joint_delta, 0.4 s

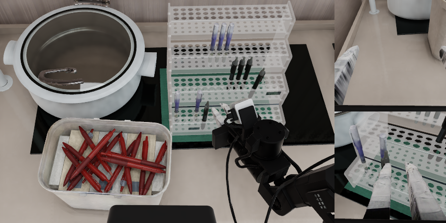R joints 27 106 -38 -61 -4 -3, 431 -132 147, 89 39 -24, 40 -92 1, 21. L joints 2 1 -1 -1 -1 2, 130 333 154, 99 3 -10, 2 -100 -6, 101. Camera -1 -4 854, 52 -1 -86, 0 -100 2

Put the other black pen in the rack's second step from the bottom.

R532525518457458512501
